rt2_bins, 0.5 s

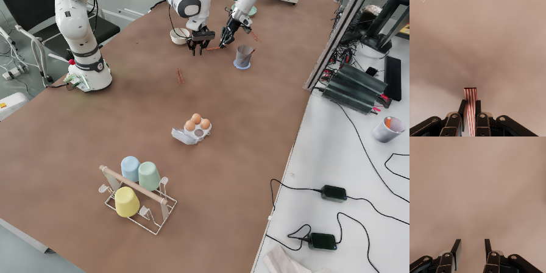R 339 -91 43, -2 -4 -100, -70 -71 4, 36. L 425 67 32, -28 -33 -90, 71 -70 3, 15. Camera 848 -1139 871, -21 54 -82, 89 44 6

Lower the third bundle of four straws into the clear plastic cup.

0 140 41 131 130 126 122 149 169 115 209 165 72 96 214
